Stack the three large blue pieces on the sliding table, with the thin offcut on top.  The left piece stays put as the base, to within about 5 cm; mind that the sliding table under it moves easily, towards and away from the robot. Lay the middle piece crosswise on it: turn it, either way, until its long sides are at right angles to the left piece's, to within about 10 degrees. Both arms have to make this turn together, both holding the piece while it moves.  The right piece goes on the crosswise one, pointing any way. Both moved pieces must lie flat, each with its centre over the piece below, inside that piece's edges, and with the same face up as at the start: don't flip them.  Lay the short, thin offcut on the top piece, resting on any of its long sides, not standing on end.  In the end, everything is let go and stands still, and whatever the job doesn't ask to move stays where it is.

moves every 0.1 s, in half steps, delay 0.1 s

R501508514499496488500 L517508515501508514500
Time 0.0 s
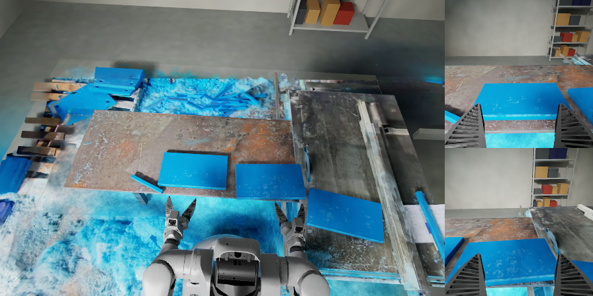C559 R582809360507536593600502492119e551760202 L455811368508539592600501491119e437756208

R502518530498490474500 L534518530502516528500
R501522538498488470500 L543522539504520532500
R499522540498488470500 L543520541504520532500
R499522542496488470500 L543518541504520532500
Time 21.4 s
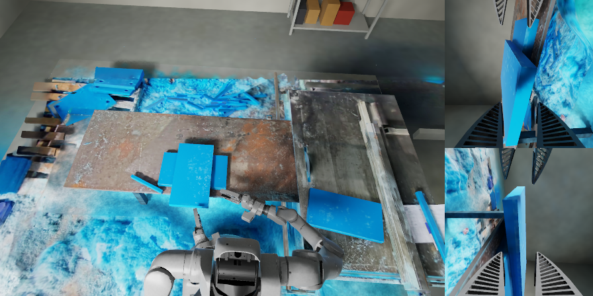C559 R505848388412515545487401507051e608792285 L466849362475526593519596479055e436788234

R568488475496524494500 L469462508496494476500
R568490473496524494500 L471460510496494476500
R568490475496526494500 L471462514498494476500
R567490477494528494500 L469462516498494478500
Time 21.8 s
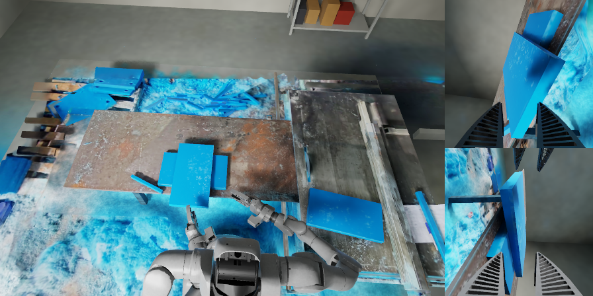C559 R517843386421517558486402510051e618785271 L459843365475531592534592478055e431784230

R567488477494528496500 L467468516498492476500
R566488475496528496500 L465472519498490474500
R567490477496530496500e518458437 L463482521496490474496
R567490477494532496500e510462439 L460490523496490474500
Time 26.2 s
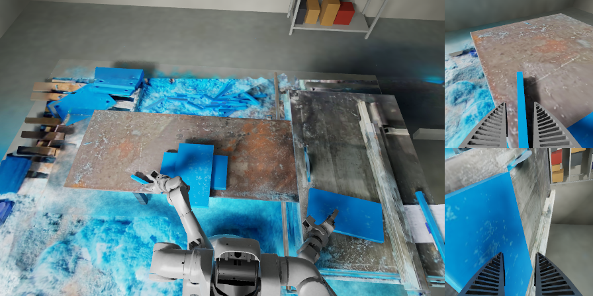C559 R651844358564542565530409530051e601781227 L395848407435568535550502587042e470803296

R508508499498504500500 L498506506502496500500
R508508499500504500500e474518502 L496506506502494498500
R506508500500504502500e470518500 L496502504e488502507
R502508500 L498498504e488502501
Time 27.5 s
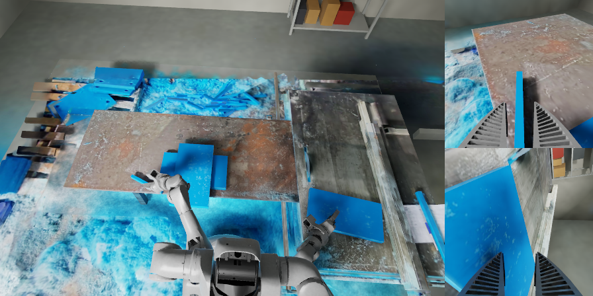C559 R653846358565543562532410529051e597784228 L395849408435568534547501588042e468803298

R496532500
R496534500
R490526499e472514502
R484520499e472514500
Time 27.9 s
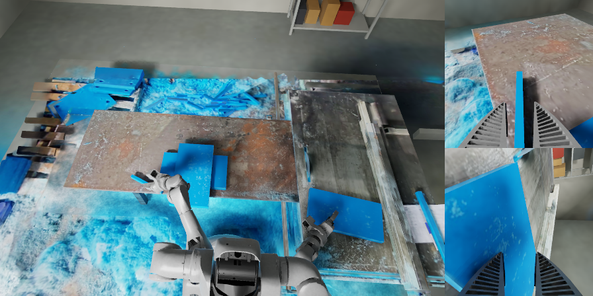C559 R653850359566542562531409529051e595786229 L395849408435568534547501588042e468803298

R472522498
R462522497
R451520493
R441520494
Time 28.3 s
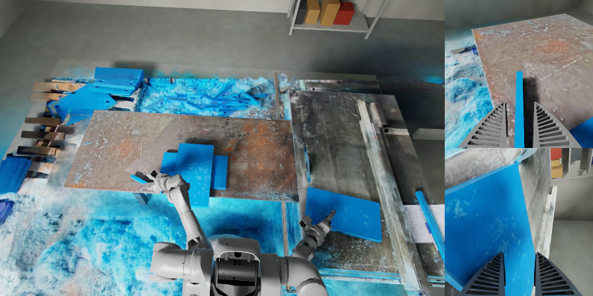C559 R648851359566541563530409528049e590789229 L395849408435568534547501588042e468803298

R437520494496500504500e460514499
R437520494496500504500e452516497
R439520492496502506500
R441520492496502506500
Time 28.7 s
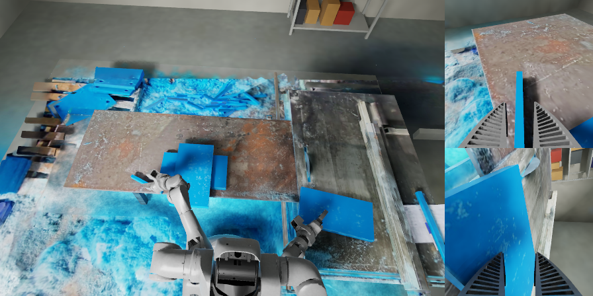C559 R637851359566540563529409528049e583791229 L395849408435568534547501588042e468803298

R441520494496500506500e454510499
R439520494496500506500e444510496
R453520493
R469520492
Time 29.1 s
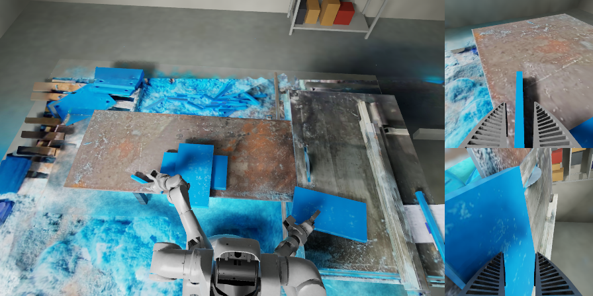C559 R628851360566541563530409528050e576792228 L395849408435568534547501588042e468803298

R471494484502498498500e456488477
R464468474508496493500e443474456
R453480463510484493500
R441496462508472493500
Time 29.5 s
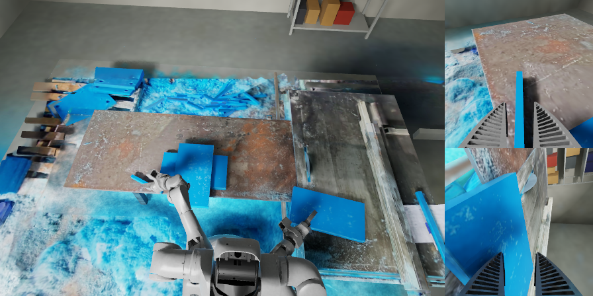C559 R622847357565536567526407525051e570789224 L395849408435568534547501588042e468803298

R435510460506464494500
R435510462506462496500
R437514460504462496500
R437514462504462496500
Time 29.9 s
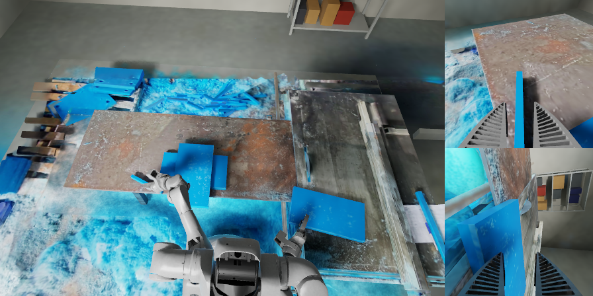C559 R609846351546527585514404524051e576775210 L395849408435568534547501588042e468803298

R439516460504462498500
R443516456506464498500
R463536464504480498500
R486552475
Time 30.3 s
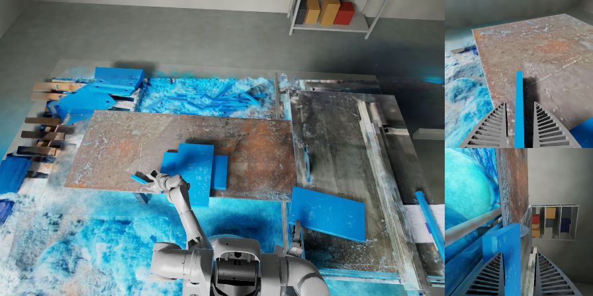C559 R598849344526522594506403522051e583768206 L395849408435568534547501588042e468803298

R495546488
R498524494
R498520498
R498524498
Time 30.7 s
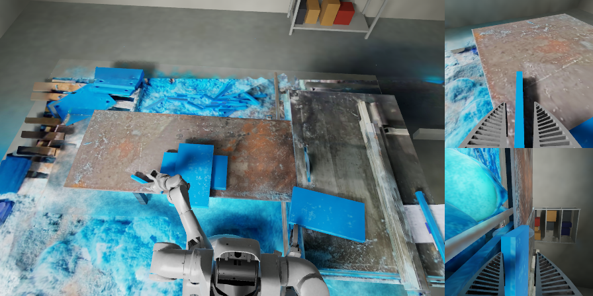C559 R598856342526522594505403522051e582771208 L395849408435568534547501588042e468803298

R498524496
R498518496
R498516498
R498514498
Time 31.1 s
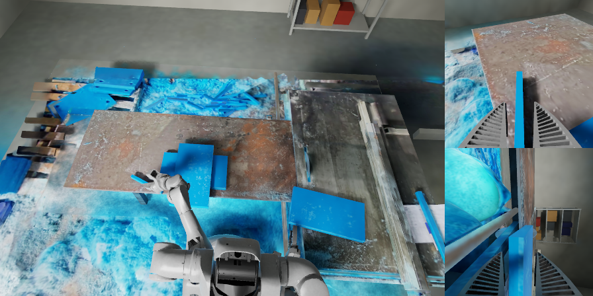C559 R598859342526522594505403522051e581773209 L395849408435568534547501588042e468803298

R498512498502500502500
R498512498
R498514498
R498510498
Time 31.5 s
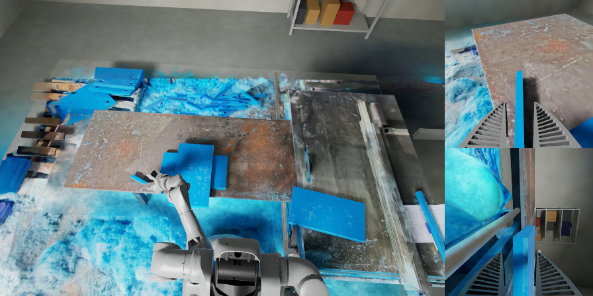C559 R598862342526522594505402521051e581774210 L395849408435568534547501588042e468803298

R498506498
R498502498
R498502498
R498502498
R498502498
R498502498
R498502496
hold
